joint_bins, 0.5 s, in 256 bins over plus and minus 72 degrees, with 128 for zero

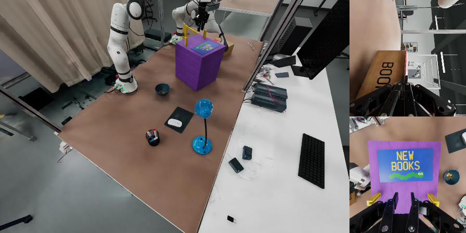R joints 59 25 -21 -60 8 84 61, 467 -53 457, 0 0 -100, -34 -94 1, 36. L joints -24 66 -10 -71 53 53 116, 493 480 123, -39 92 0, 0 0 100, 4. Camera 856 -1144 861, -29 51 -81, 87 49 -1

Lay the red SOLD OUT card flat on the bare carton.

128 128 128 128 128 128 128 105 128 128 128 128 128 128 128 69
